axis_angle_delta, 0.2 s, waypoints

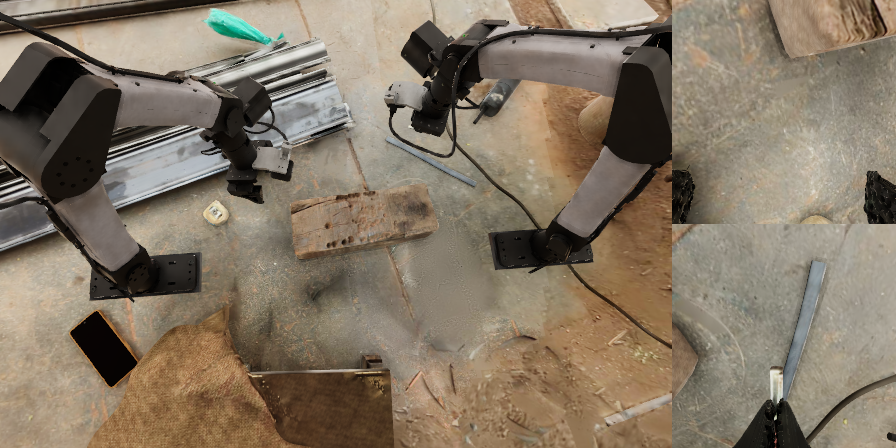R 285 -181 159, 4 3 -100, 93 -38 2, 4. L 192 181 108, -27 -22 -94, -95 21 23, 84. Camera -88 65 828, 24 -6 -97, -8 -100 4

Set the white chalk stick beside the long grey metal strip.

right position: 2.0 -2.0 0.0; rotation: -0.30 0.56 -0.77 4.7; gripper: 0.0
left position: 0.0 0.0 0.0; rotation: -0.13 -0.62 0.77 0.1; gripper: 8.5
